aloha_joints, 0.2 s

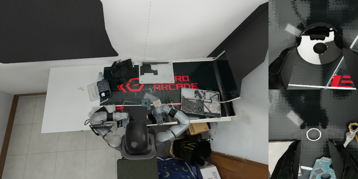R joints -68 -68 61 -18 -29 -55 71, 194 -144 33, -1 0 -100, -28 96 0, 36. L joints -95 63 -103 -39 17 1 -66, 169 86 19, -1 -1 -100, -3 100 -1, 64. Camera 67 17 1096, 31 0 -95, -4 -100 -1
[-1.660, 1.097, -1.798, -0.674, 0.291, 0.022, -1.144, 0.78, -1.182, -1.186, 1.068, -0.307, -0.514, -0.954, 1.242, 0.44]

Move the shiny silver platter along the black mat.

[-1.647, 1.088, -1.803, -0.676, 0.317, 0.041, -1.143, 0.74, -1.182, -1.186, 1.068, -0.307, -0.514, -0.954, 1.242, 0.44]
